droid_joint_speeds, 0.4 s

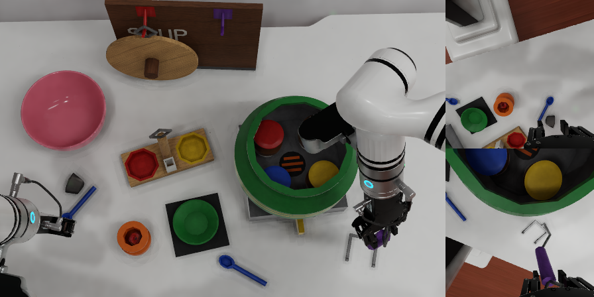R joints 63 86 -140 -69 -94 -99 -162, 248 -236 149, -35 -20 -92, 50 -87 0, 33. L joints -35 -59 133 120 113 70 -49, 279 253 173, 18 -5 -98, 26 97 0, 32. Camera 99 11 1040, 31 -1 -95, -4 -100 0

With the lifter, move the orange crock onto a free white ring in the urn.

[-0.04, 0.02, -0.02, 0.00, -0.03, 0.04, 0.01, 0.55, 0.00, 0.00, 0.00, 0.00, 0.00, 0.00, 0.00, 0.48]
